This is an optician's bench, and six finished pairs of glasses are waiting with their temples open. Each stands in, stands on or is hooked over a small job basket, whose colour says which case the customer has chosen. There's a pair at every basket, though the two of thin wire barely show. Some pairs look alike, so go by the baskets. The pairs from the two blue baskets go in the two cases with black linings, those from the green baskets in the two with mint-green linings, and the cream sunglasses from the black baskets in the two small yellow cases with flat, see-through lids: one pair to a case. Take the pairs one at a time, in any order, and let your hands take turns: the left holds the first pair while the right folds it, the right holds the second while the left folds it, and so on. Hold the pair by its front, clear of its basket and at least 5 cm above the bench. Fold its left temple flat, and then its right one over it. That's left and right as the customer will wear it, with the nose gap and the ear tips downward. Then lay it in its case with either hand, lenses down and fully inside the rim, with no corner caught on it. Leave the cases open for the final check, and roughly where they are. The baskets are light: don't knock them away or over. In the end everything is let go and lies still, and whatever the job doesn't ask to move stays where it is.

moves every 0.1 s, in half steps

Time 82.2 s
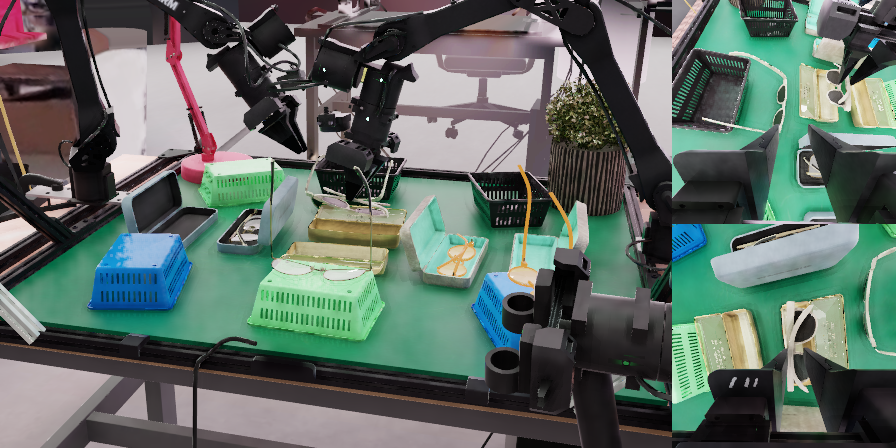C520 R507604551475597503533506594018 L486594585559577476483483403032

R500508500503490492490 L491502505506504517500
R500508500503488490490 L493502505506506517500
R502510500503486488490 L491502507506506519500
R502508500501490492490 L493502505505504513500
R500506502501490492490 L494500503505504513500
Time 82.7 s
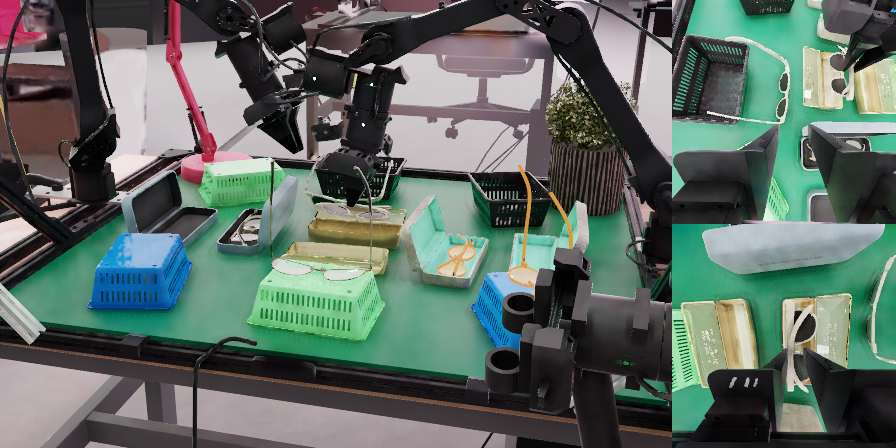C520 R507606551482598502525503597018 L484594586548585478481486403032

R500508500501488492490 L493502505504506515500
R500506500501492494490 L496502504503504510500
hold
hold
hold
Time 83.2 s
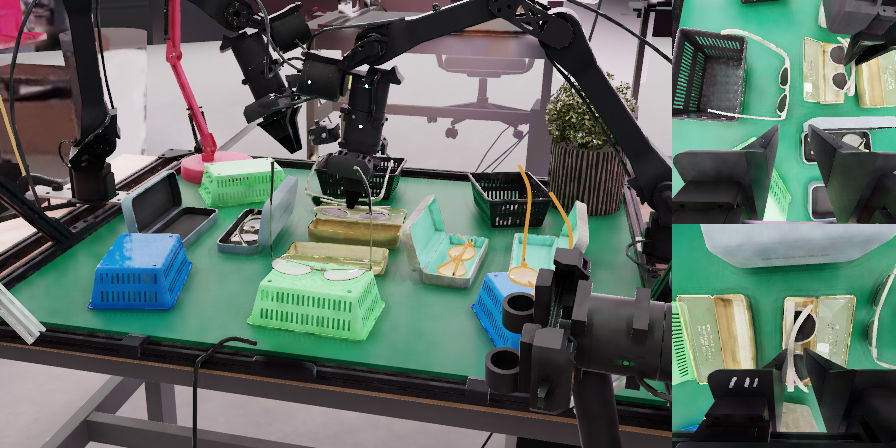C520 R507607551485599501521502598018 L483594587542588479479486403032

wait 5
R504508500498502498490
R504514498496504498490
R504522498496504498490
R500524500
R500520500
R500512500
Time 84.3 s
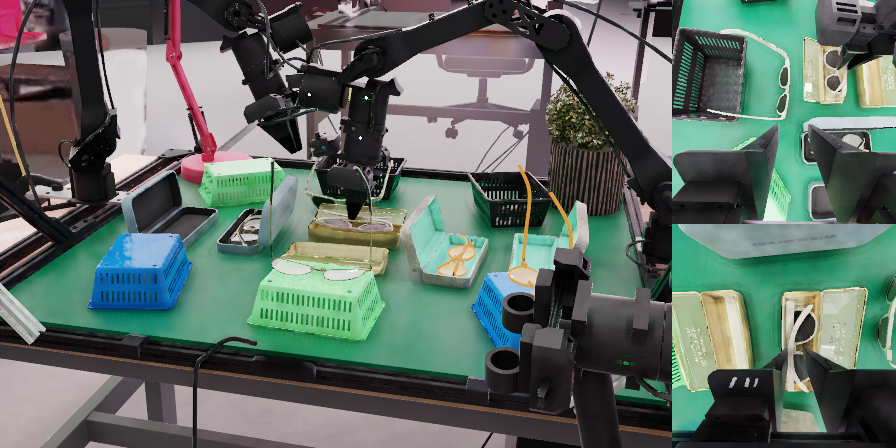C520 R508612551487599500523503597018 L483594587542588479479486403032

R500510500
R500510500
R500512500
R500512500
R500508500
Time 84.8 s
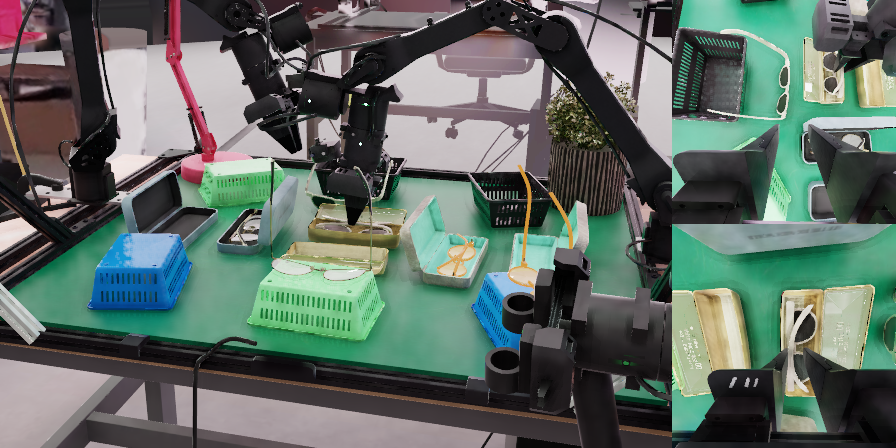C520 R508614551487599500523503597018 L483594587542588479479486403032

R500506500
R502508498
R500506500500500500514
R500502500500500500509
R500500502500500500507
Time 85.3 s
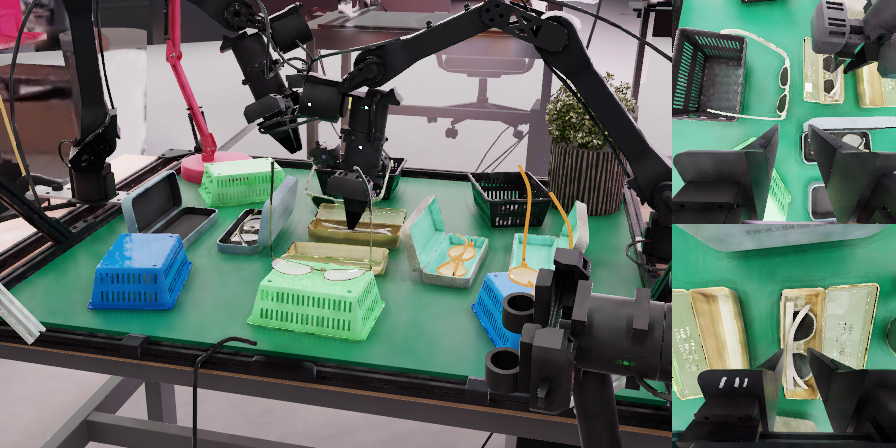C520 R508615551487599500523503597027 L483594587542588479479486403032

hold
hold
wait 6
R498484498500502502500 L506504499
R500470500499502506500 L512510497502502502500
R511450493497504512517 L525514493507506507500
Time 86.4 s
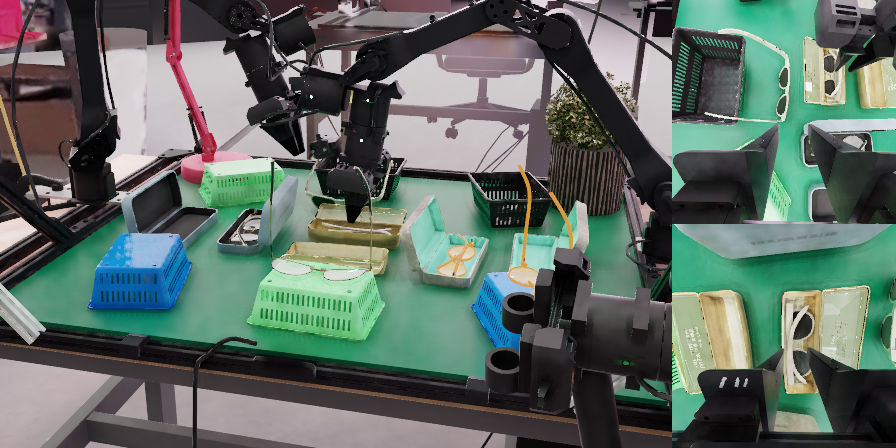C520 R508611551484599500523504597030 L485595586541589479479487403032

R520436486496506516517 L533518492511508513500
R517446488499506512511 L529516491511508511500
R530458481498508514514 L531514491513508513500
R545464471496508516513 L536512486512508515500
R539474476497506514508 L530508487511506513500
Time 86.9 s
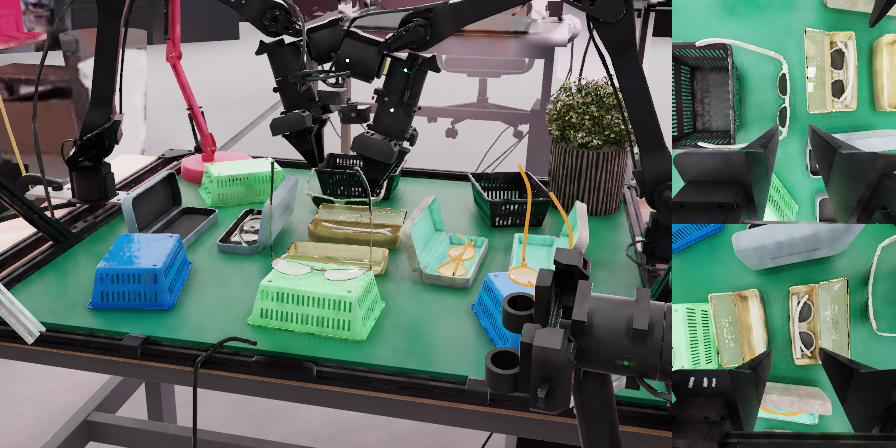C520 R515599546472596499529509595055 L493599583529595485473494404032

R537478478498506516500 L521512492512506515500
R539478474498508518500 L519512494514506518500
R530484479497506514500 L515510496511504513500
R522488484496506516500 L508510497510502515500
R524490486496508520500 L506512499514502520500
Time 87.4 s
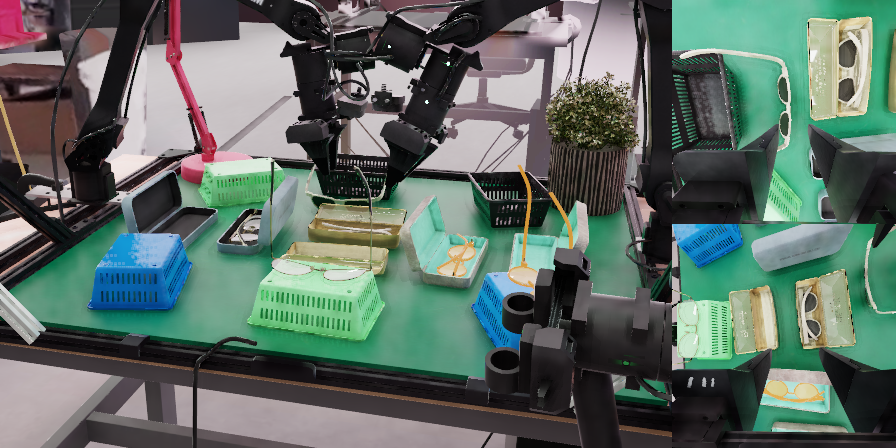C520 R523595541459591499532515594056 L497602582515599494469499405032

R515494492498506514500 L504508500513500513500
R511494493498506514500 L498508502512498515500
R511492491498506520500 L500512502514498518500
R513494491495506524500 L500512502518496522500
R511492491495506524500 L498514504516494522500
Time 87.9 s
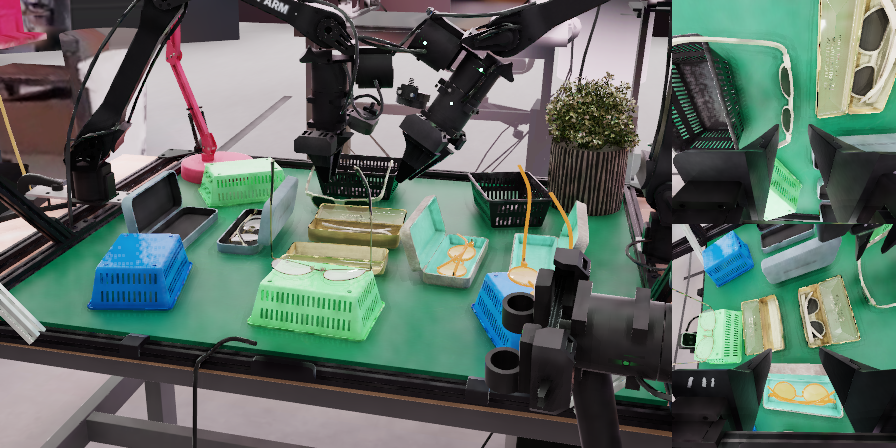C520 R526593538444583500534523591056 L497605582499600507470506405032

R507496495497504514500 L500508504511496513500
R507496495497504512500 L498506504509496513500
R506494497498504514500 L498506504509494513500
R507496495498504516500 L496506502511492513500
R504496496499504512500 L496504502509494511500
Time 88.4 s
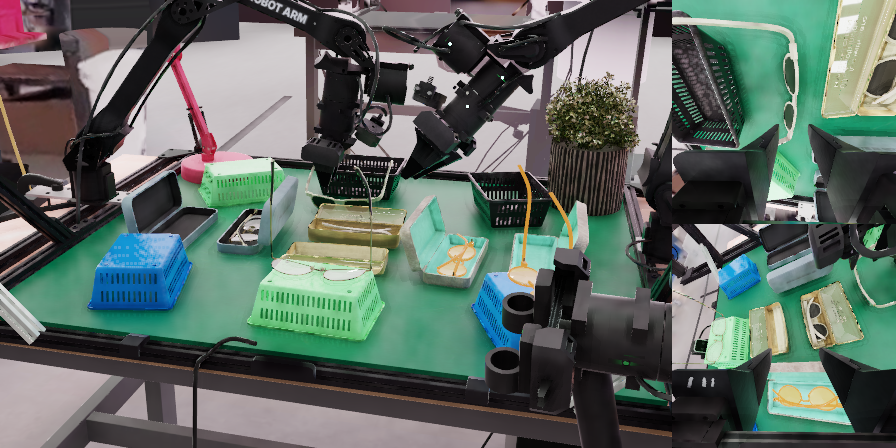C520 R527591537434575500534529590056 L497607583487598515474511404032

R506498497499504512500 L498504502507496509500
R506496497498504514500 L500504502507494509500
R504498496497502508500 L500504502505494507500
L500502500
hold
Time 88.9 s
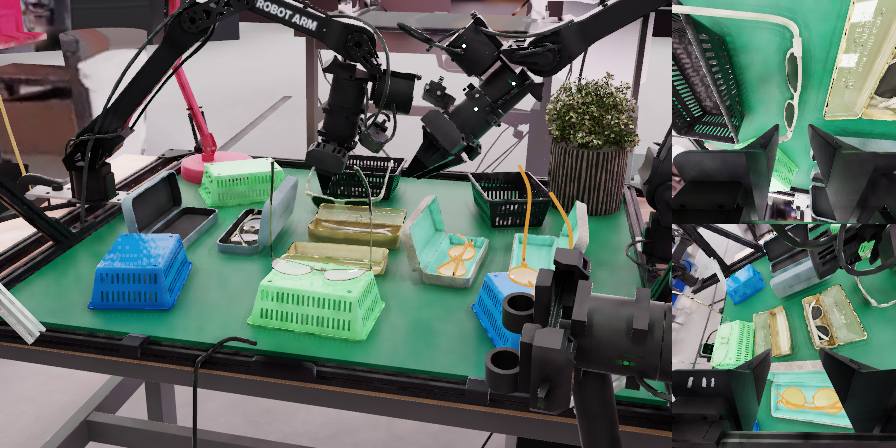C520 R528591536430571500533532589056 L496607583481597518477514404032

hold
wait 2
L500506502
L500514504
L500520504502502498500
L499522506
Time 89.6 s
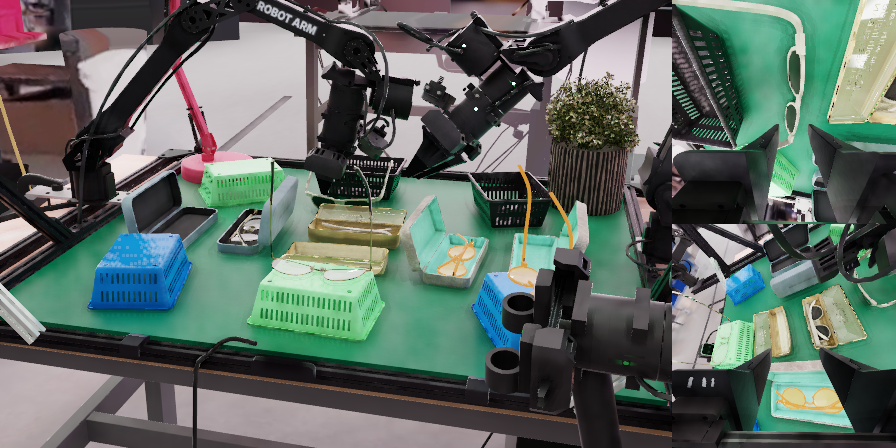C520 R528591536430571501533532589056 L496610584482596519476515404032

L497520506
L497518506
L500510502
L500510502
L500508502
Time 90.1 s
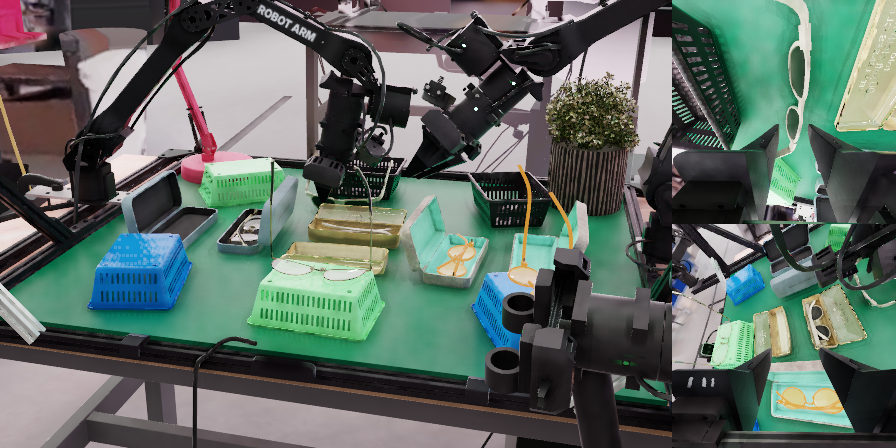C520 R528591536430571501533532589056 L495614585482596519476515404032

L498510502
L500508502
L500508502
L500510502
L498510502
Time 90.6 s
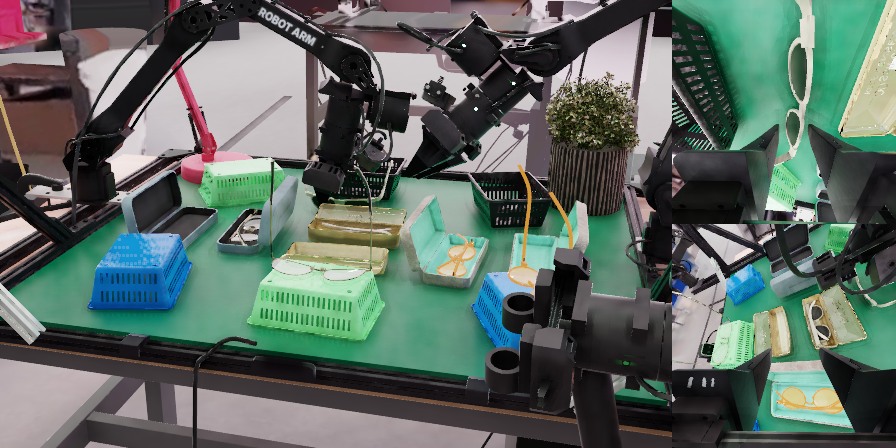C520 R528591536430571501533532589056 L495616585482597519476515404032

L498506502
L500502500500500500495
L500500500500500500495
L500500500500500500492
L500500500500500500492
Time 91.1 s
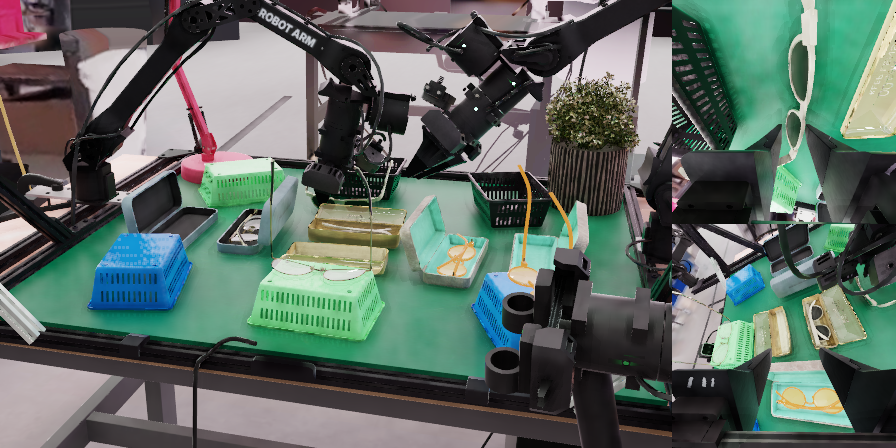C520 R528591536430571501533532589056 L495616585482596519476515404024

L500500500500500500492
L500500500500500500492
L500500500500500500492
L500500500500500500492
L500500500500500500493
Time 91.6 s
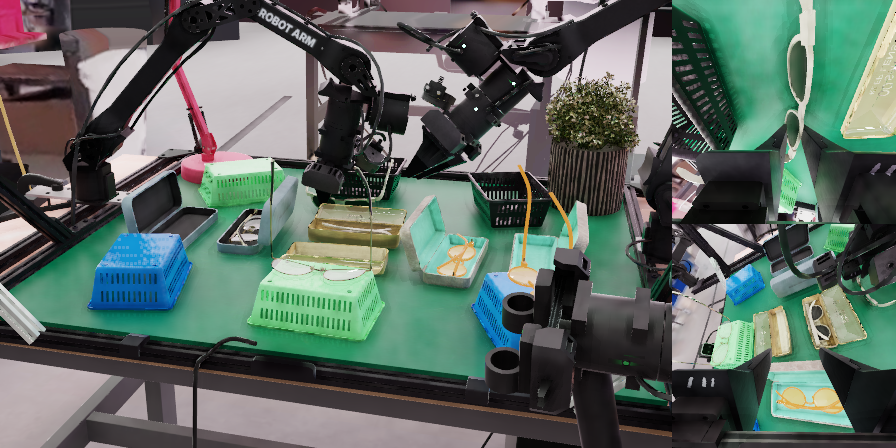C520 R528591536430571500533532589056 L495616586482596519476515404015

L500500500500500500495
L500500500500500500495
L500502500500500500506
hold
hold
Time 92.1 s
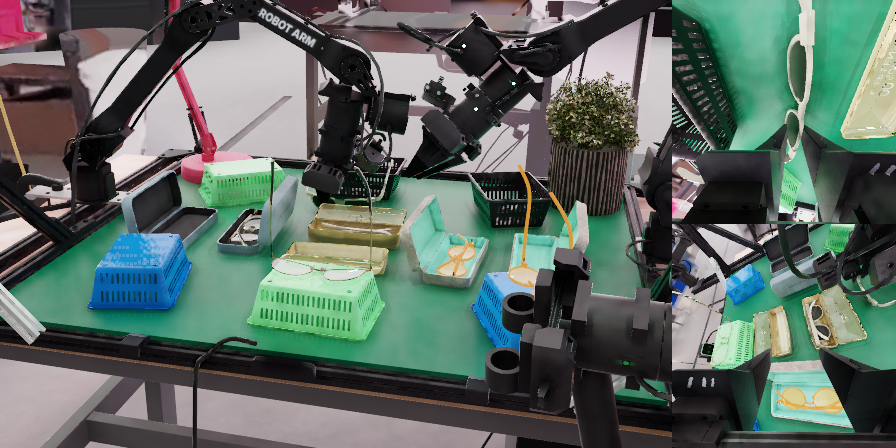C520 R528591536430571500533532589056 L495616586482596519476515404014

hold
R505496511500502502500 L500486500500500500490
R510492523499502506500 L500474500
R513486544497502510500 L502450496503498492490
R516482558495502512500 L501434494505498487488
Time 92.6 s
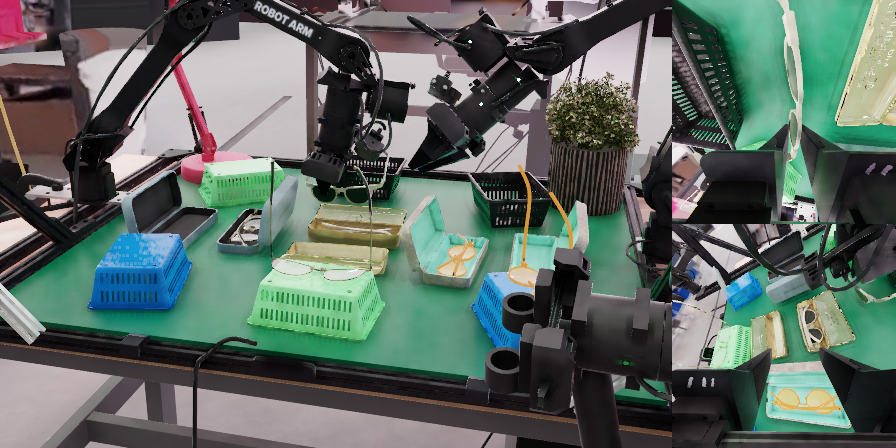C520 R530589543427568501534536587056 L495610585485597520477516404011

R509484543497502510500 L501450494503500488489
R507488543497502512500 L503460476505498487489
R506484557495502513500 L506458458508498481490
R503488545495502510500 L506466466506498485490
R498490534495502512500 L505480468505498487490
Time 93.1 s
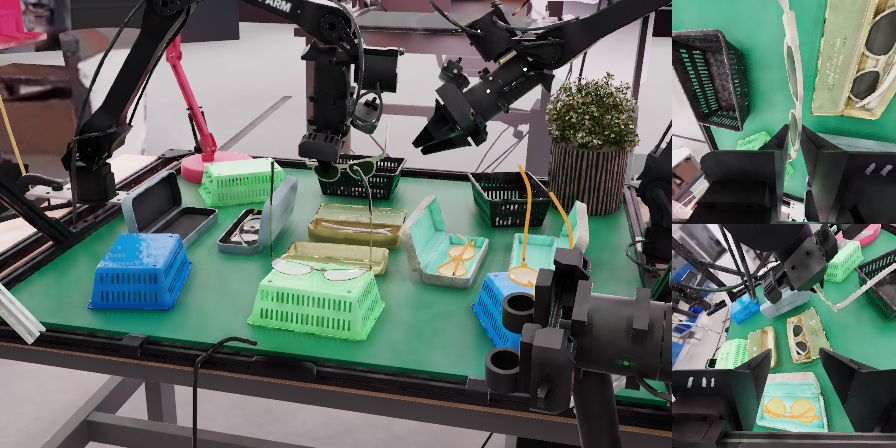C520 R531585554420560500531542585056 L496600579497597525480524405011

R496492536493502513500 L506486464510496485490
R499494530495502510500 L505488468507498487490
R494496519495502512500 L504490478509496487490
R488496517492502515500 L506490481512494483490
R486498515488504517500 L506490479516494482490
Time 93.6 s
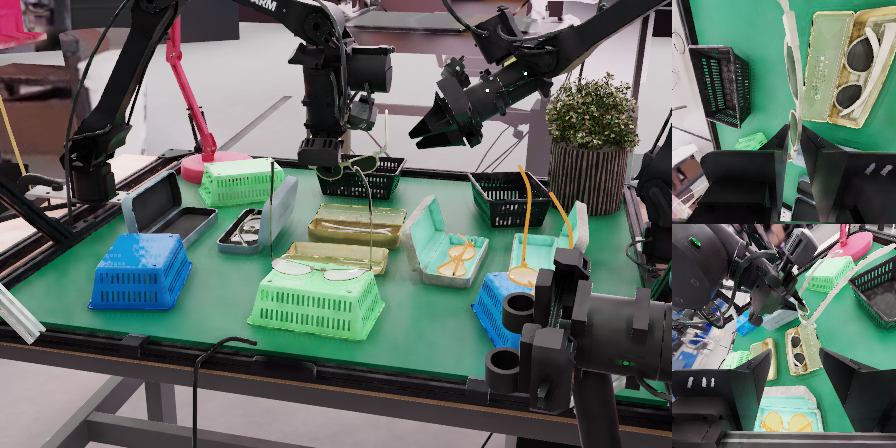C520 R530584561414550499528551581056 L497597572508594534487535407011

R483500508488504517500 L506492483516494484490
R483504504488502517500 L505492488520492486490
R484504500490502515500 L505492488518492486490
R490502499493502509500 L503494492511494491490
R492500499493502509500 L501496494511496495490
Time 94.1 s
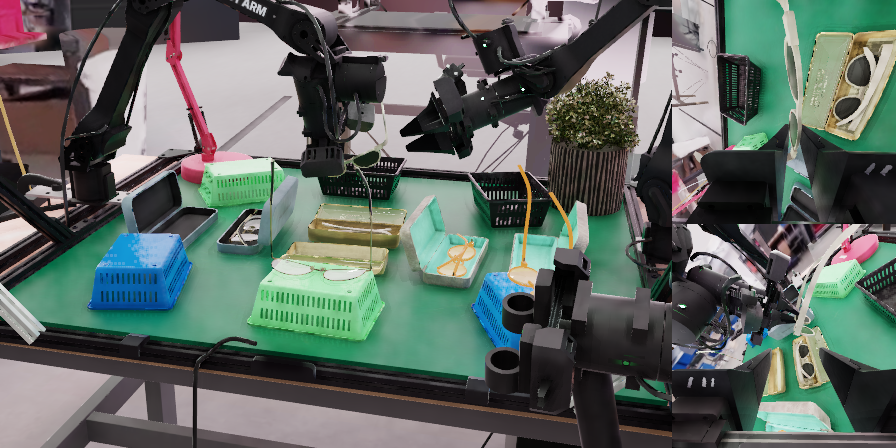C520 R526585562408540497524561576056 L499596569516587547496548413011

R492504501493502509500 L503496494513494495490
R490504499493500509500 L503494492515494494490
R494502499495500508500 L503496494509494495490
R494500499495500508500 L503496494509494495490
R492500499493502507500 L503496494513494495490
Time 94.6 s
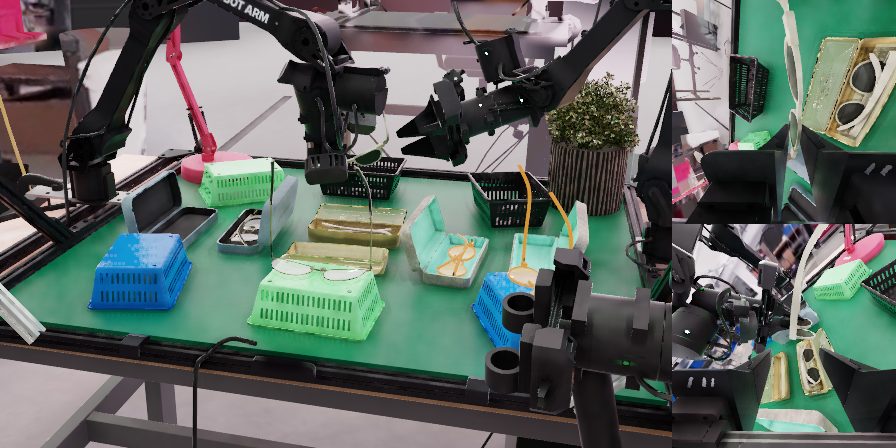C520 R524585562406533496520566572056 L499595567517581556502557418011

R494500499495502506500 L501496494508496497490
hold
hold
hold
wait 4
R492508501502504502500
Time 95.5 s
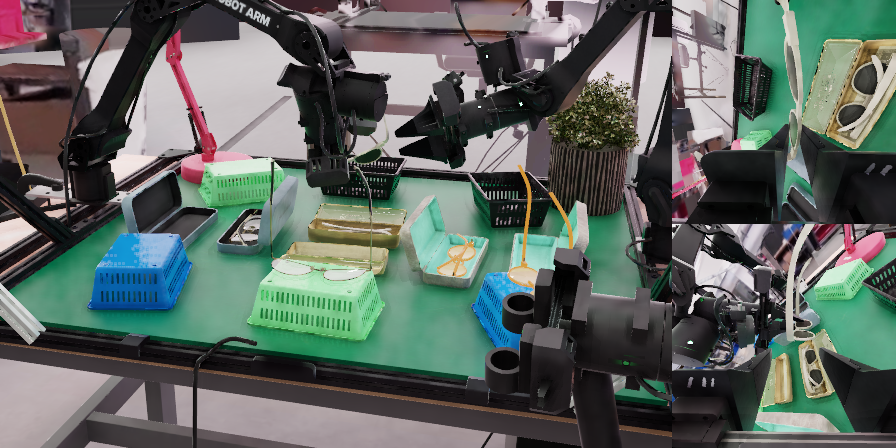C520 R524585561405531497519567571056 L499595567517579559504559419011

R483514504504512502500
R473518505508520505500
R471520509509522507500
R481514506506514505500
R485506506504512504500
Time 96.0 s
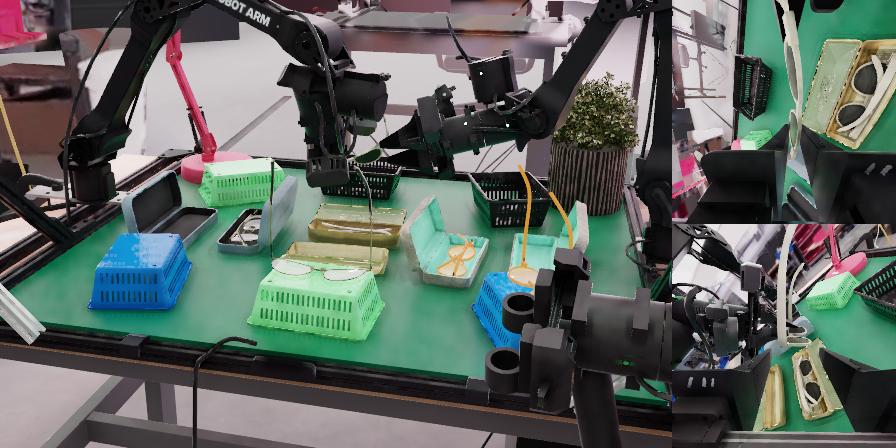C520 R518589563404527511526564572056 L499595567517579559504559419011

R483506504504512504500
R481506506504514504500
R485504508504512504500
R491502505502506502500
R489498505504506502500
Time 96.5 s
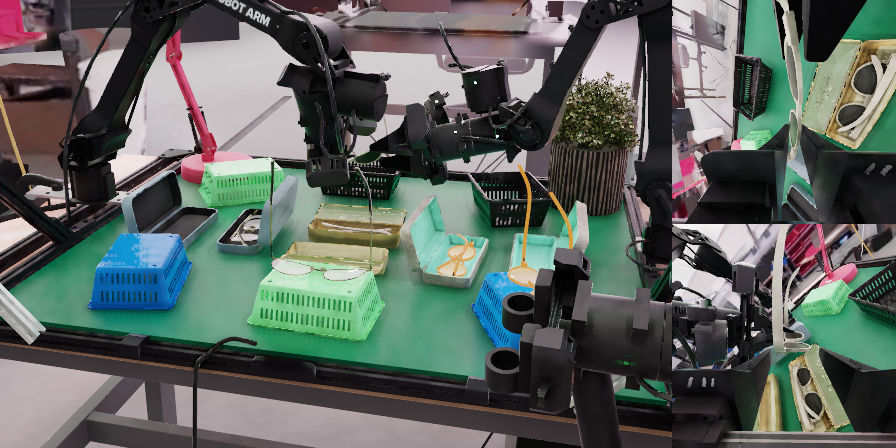C520 R515591564405524520531562572056 L499595567517579559504559419011

R489498505504508502500
R490500503502508502500
R494500503
R492500503502504502500
R490498503504506502500
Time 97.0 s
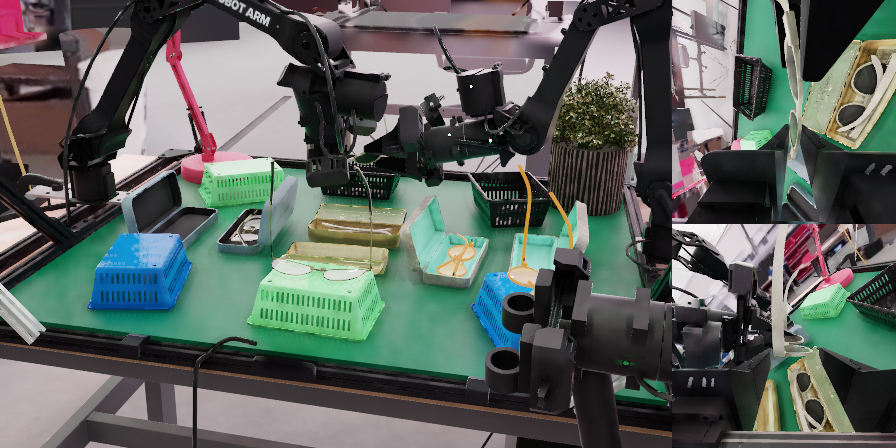C520 R513591564406523525534561572056 L499595567517579559504559419011

R490498503502506502500
R494498503500504502460
R498498502500502502460
R500498502500500500460
R500500500500500500463
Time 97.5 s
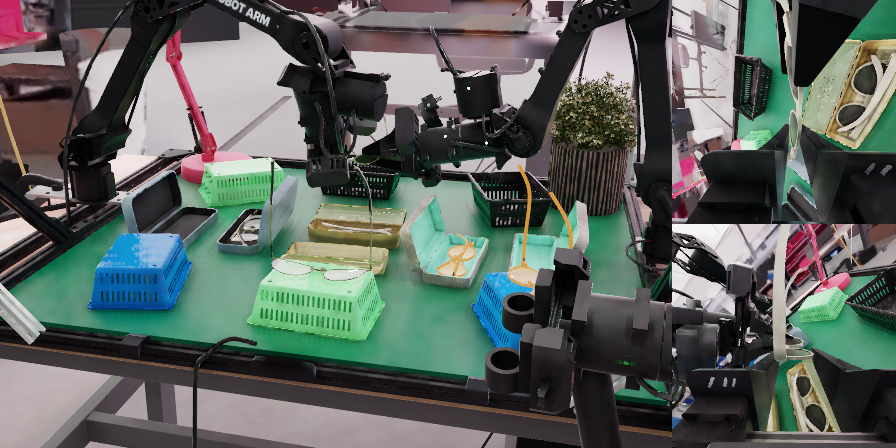C520 R512591565406522528535561571037 L499595567517579559504559419011

R498498500500500500463
R500500500500500500463
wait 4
L499494494500496498514
L495488487498490496513
L500472480489490493507
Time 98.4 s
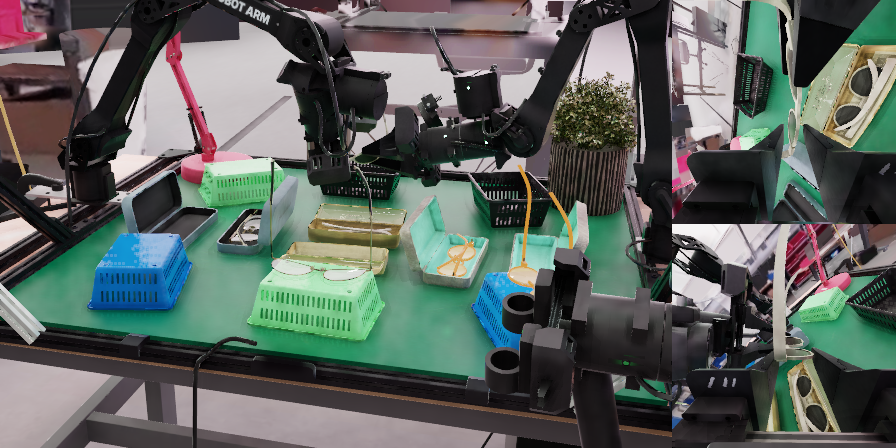C520 R512591565406522527535561571037 L499593566516579559507559419022

L502462478481494492500
L516454486475506491489
L527450491471518489491
L538448498467522488490
L544450503467524488494
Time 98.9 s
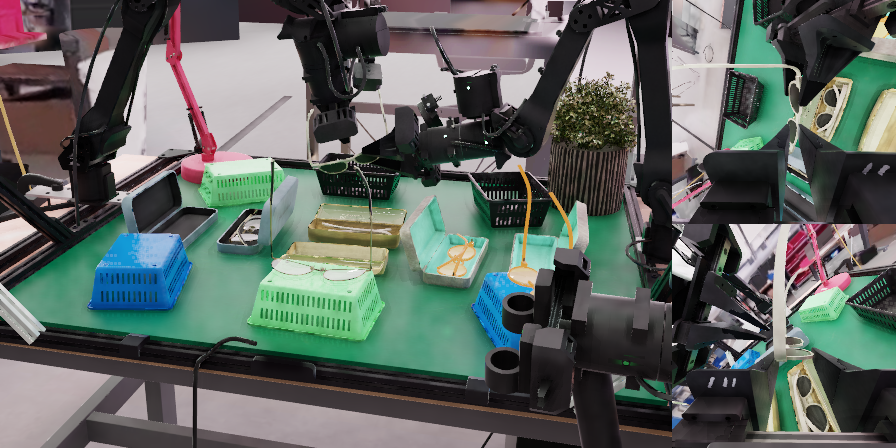C520 R512591565406522527535561571037 L505581563527589536504536407007

L549446509467520486500
L555444512469518485500
L554448520470518483496
L552456526470520483500
L541472533467518484500
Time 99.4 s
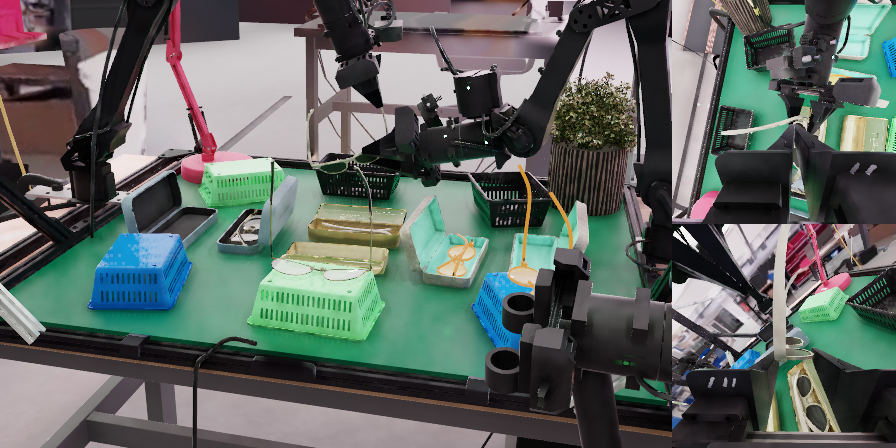C520 R512591565406522527535561571037 L518569568543590505492509401000

L532480538465516484500
L514506534467514490500
L501524528468516497500
L474526515468516501500
L453522507465516504500
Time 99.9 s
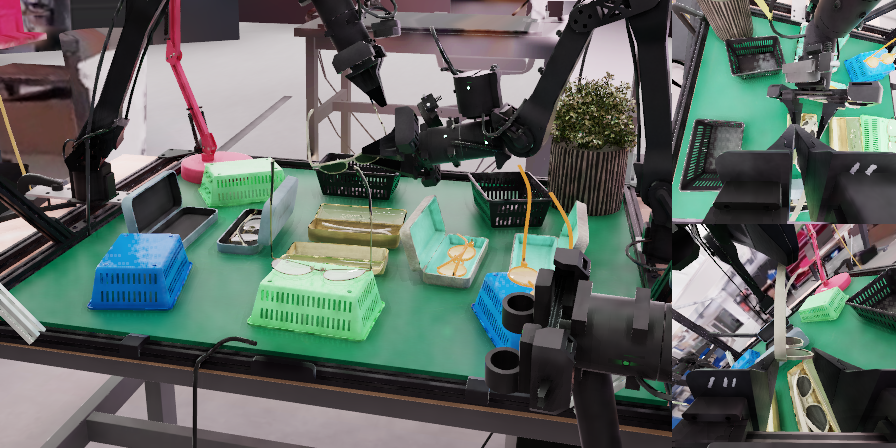C520 R512591565406522527535561571037 L518572575546585473480480404000

L454520497465516504500
L462524496463516504500
L467528492463516504500
L467528486463516506500
L474534481463516504500
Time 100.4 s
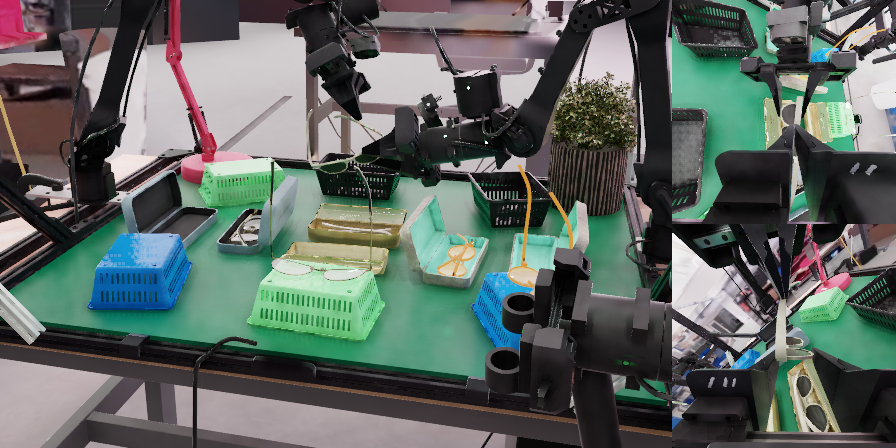C520 R512591565406522527535561571037 L508578573538572442471450419000

L477538475465516504500
L481544472475512503500
L485544468486508502500
L492530479494502501500
L495516489
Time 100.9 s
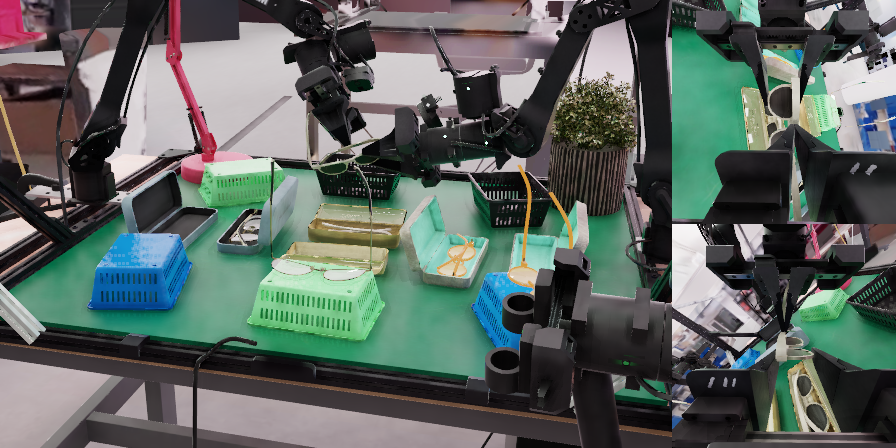C520 R511591564406522527535561571037 L505587567532563429466437430000

L495496506
L496486516
L480464534
L465448546
L449456541
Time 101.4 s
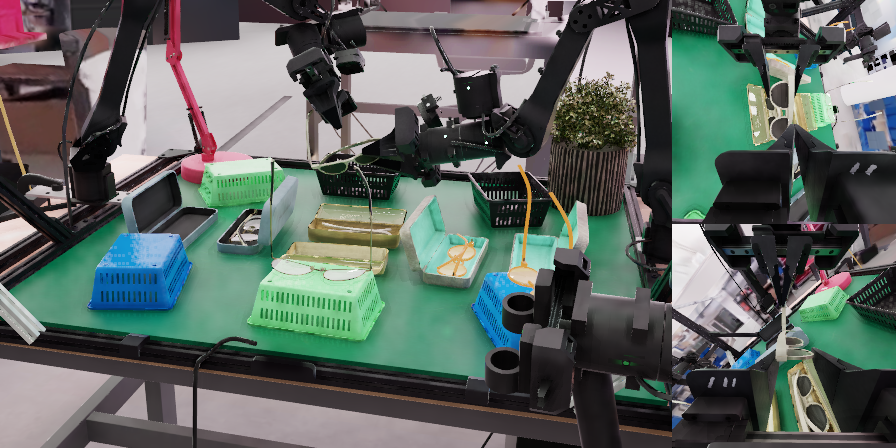C520 R511591565406522527535561571037 L500579574532563429467437430000

L439474528
L444486516
L442502512
L435518507
L454532513
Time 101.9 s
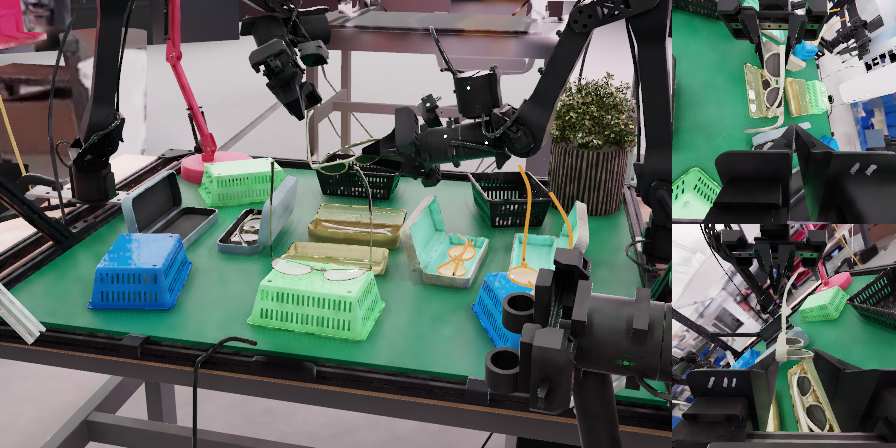C520 R511591565406522527535561571037 L485579578532562429467437430000

L480538520
L511526513
L526514501
L547494491
L562480489
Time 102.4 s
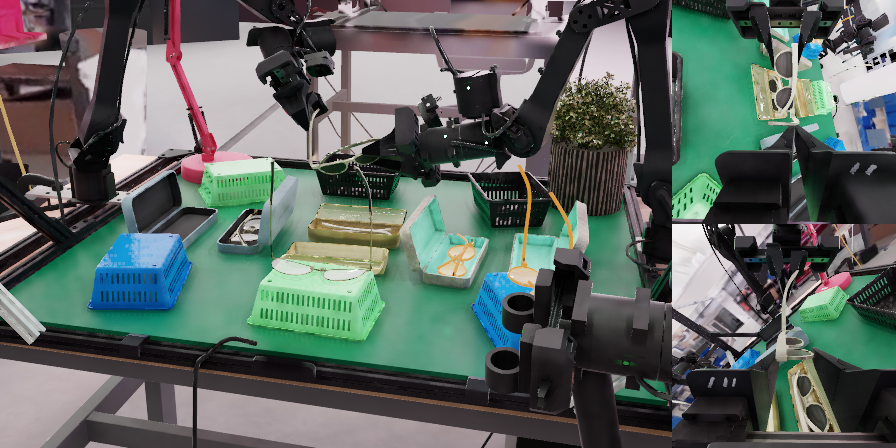C520 R511591565406522527535561571037 L490582579532562429466437430000

L569484479
L569494473
L546500481
L543508476
L550516467
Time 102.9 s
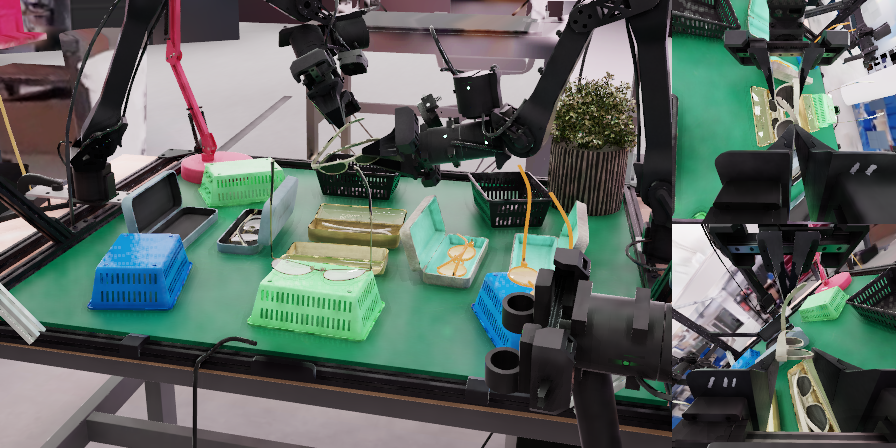C520 R511591565406522527535561571037 L502581574532562429466438430000

L535514472
L527514477
L527518473
L523518472
L514514481
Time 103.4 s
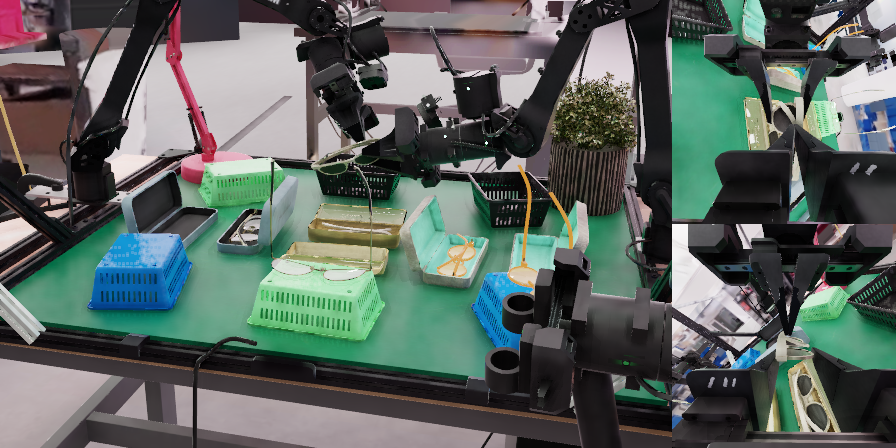C520 R511592564406522527535561571037 L511585567532563429467437430000

L494506501500500500534
L477500512500500500534
L481500512500500500526
L483504506500500500507
L482510502
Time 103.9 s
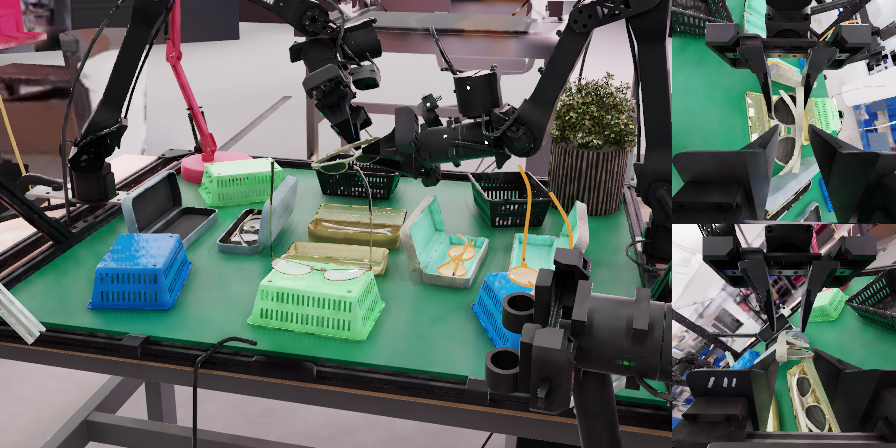C520 R512591565406522527535561571037 L507586568532563429467437429033

L480512500
L484508500
L490506501
L496504498
L500506496
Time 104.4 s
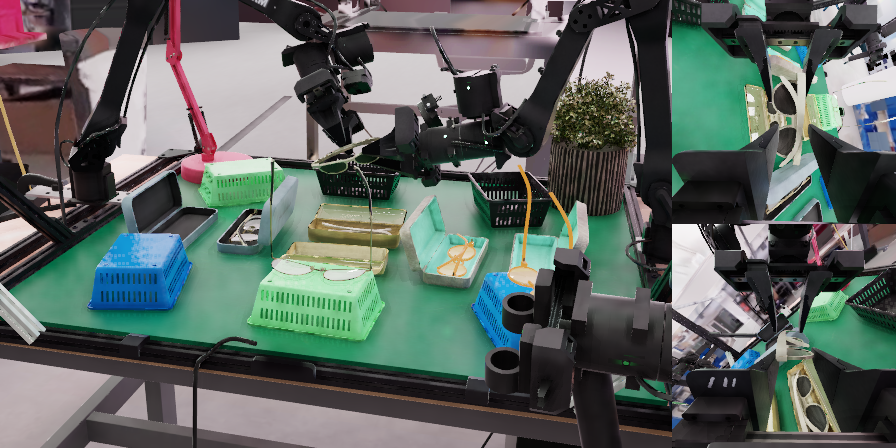C520 R512591565406522527535561571037 L504588568532563429467437429033

L501506494
L503508494
L503508492
L503506494
L500506496500500500466
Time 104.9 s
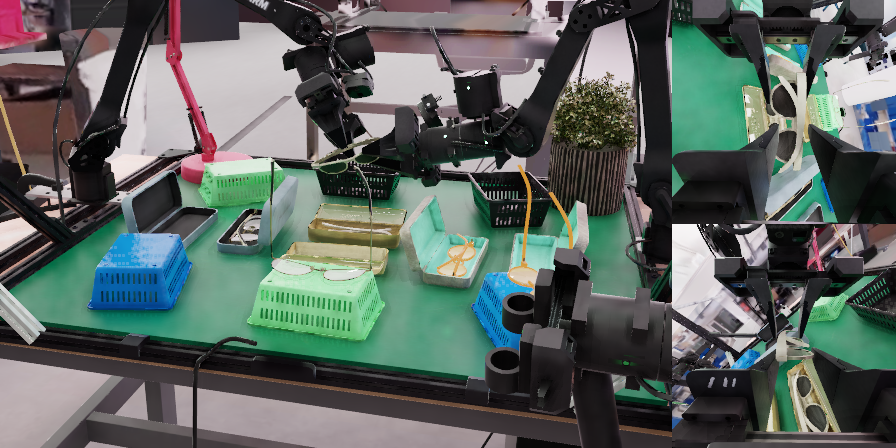C520 R512591565406522527535561571037 L505589567533562429466438430027

L498502500500500500466
L498502500500502502479
L500500500500500500481
L500502500500500500481
L498502500500500500481
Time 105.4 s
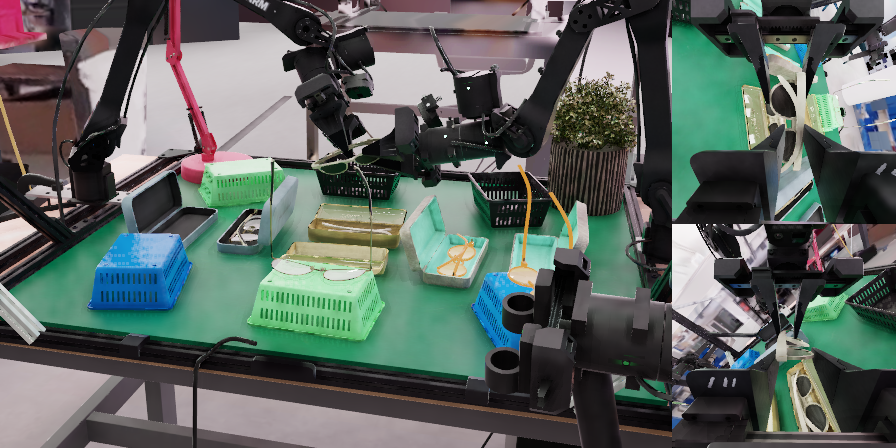C520 R512591565406522527535561571037 L505589566533562429466438430019

hold
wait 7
R500500500500500500518
R502500502500500500518
R514498498502498498516 L488502503502500502490
R525496491502494496500 L475504503506498503490
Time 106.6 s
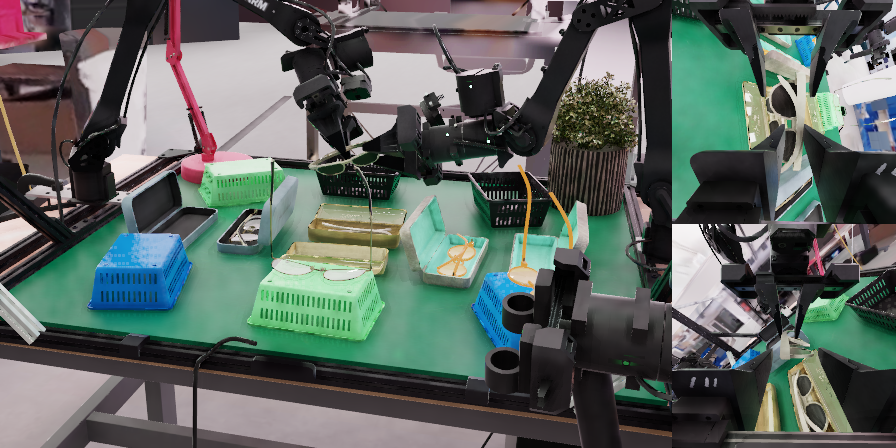C520 R513591564406522527535560572054 L503590567532564430467438429019

R546492481505488490500 L459502486510496503490
R559488472507484487500 L451498467514494503490
R555492474507486489500 L458496463512496503490
R542488462507488489500 L479500451512496503490
R536480448507486489500 L497502437514496503490
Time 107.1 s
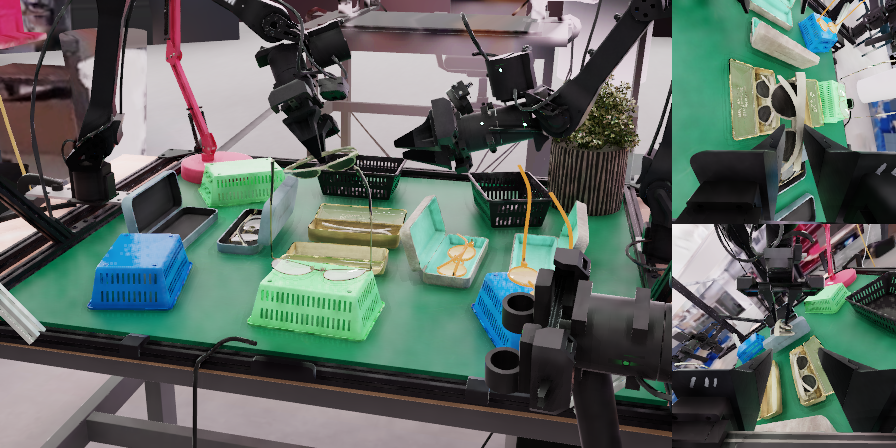C520 R525586557406529517530553579054 L494590558532572438471445421019

R536480444507484487500 L502502428514494503490
R532480443507484487487 L506508430514494503490
R527480439508484485487 L511512431514496503490
R522480442507486487492 L515514437514496503490
R522478444508484485478 L517516437516496504490
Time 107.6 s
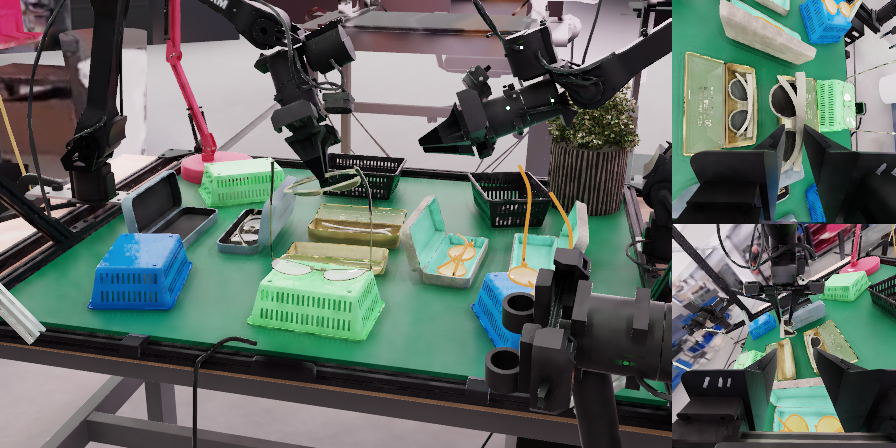C520 R532581542408539506525545586038 L496594541531581450477455414019

R524476442508482483478 L519520436518496504490
R517482458507486487487 L513514451512498503490
R516484462507486487483 L511516457513498505490
R518482464508484485485 L512518459515498506490
R513486469505488488492 L510516465512498503490
